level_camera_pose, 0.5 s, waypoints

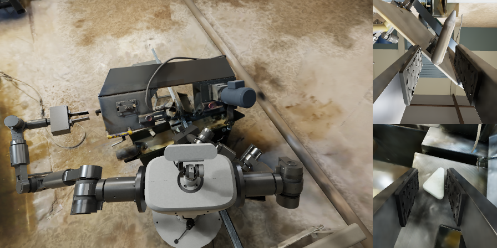R -55 1287 650, -43 67 60, 81 0 59, 27. L -560 1008 601, 92 21 34, -35 3 93, 32. Camera 1875, 0 88 48, 100 0 0
R486822412457567560581500559027 L360752400592521534465503593032

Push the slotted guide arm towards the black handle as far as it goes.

R486821412456567560581500559036 L360752400592521534465503593030
